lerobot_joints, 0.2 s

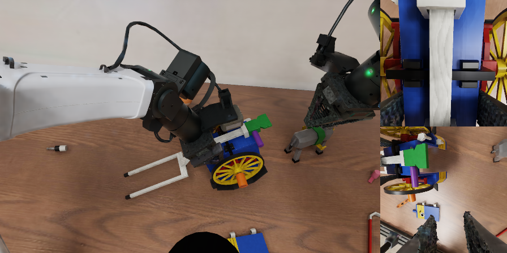R joints -1 94 99 -85 -19 -21, 318 -205 260, 17 30 -94, 37 -90 -22, 26. L joints -31 101 72 -29 20 34, 339 -28 138, 23 -55 -80, -94 -33 -5, 64. Camera -25 2 567, 70 4 -71, 9 -100 3
{"right_j1.pos": -1.3, "right_j2.pos": 94.1, "right_j3.pos": 99.0, "right_j4.pos": -85.0, "right_j5.pos": -18.6, "right_j6.pos": -20.8, "right_grip.pos": 28, "left_j1.pos": -30.7, "left_j2.pos": 101.4, "left_j3.pos": 72.2, "left_j4.pos": -29.5, "left_j5.pos": 20.4, "left_j6.pos": 33.6, "left_grip.pos": 70}

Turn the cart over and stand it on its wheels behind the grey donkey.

{"right_j1.pos": -1.5, "right_j2.pos": 97.4, "right_j3.pos": 100.9, "right_j4.pos": -86.5, "right_j5.pos": -31.7, "right_j6.pos": -3.9, "right_grip.pos": 28, "left_j1.pos": -25.8, "left_j2.pos": 88.1, "left_j3.pos": 59.0, "left_j4.pos": -11.7, "left_j5.pos": 29.3, "left_j6.pos": 7.4, "left_grip.pos": 50}
